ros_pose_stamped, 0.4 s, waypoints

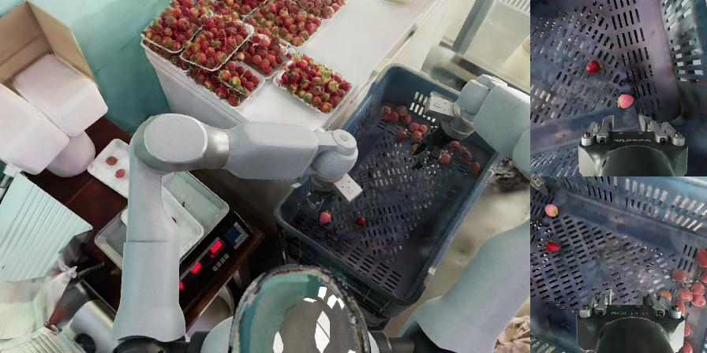R 526 -367 231, 4 20 -98, 96 -28 -2, 43. L 411 -114 200, 3 -5 -100, -61 79 -6, 43. Camera -30 22 1277, 44 2 -90, 0 -100 -2
right_pose: {position: {x: 0.5264, y: -0.3671, z: 0.2310}, orientation: {x: -0.797, y: -0.594, z: -0.079, w: 0.068}}
right_gripper: {position: 0.0432}
left_pose: {position: {x: 0.4108, y: -0.1136, z: 0.2002}, orientation: {x: -0.324, y: 0.946, z: -0.031, w: 0.005}}
left_gripper: {position: 0.0428}

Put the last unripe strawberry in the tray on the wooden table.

right_pose: {position: {x: 0.5255, y: -0.3657, z: 0.2317}, orientation: {x: -0.795, y: -0.597, z: -0.078, w: 0.069}}
right_gripper: {position: 0.0442}
left_pose: {position: {x: 0.3979, y: -0.1231, z: 0.1556}, orientation: {x: -0.404, y: 0.914, z: -0.032, w: -0.010}}
left_gripper: {position: 0.0441}
